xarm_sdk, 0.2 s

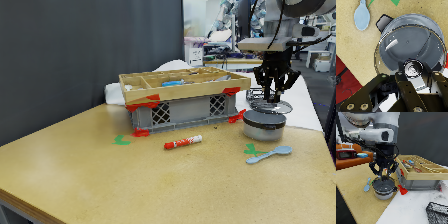R 468 -93 116, -1 0 -100, 94 -34 -1, 31. Camera 311 581 312, 61 -71 -35, -77 -64 -4
arm.set_servo_cartesian([468.2, -92.8, 116.3, -179.6, -0.1, 70.3])
arm.set_gripper_position(298)

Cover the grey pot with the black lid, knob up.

arm.set_servo_cartesian([472.1, -93.3, 114.7, -179.4, 0.0, 70.4])
arm.set_gripper_position(2)
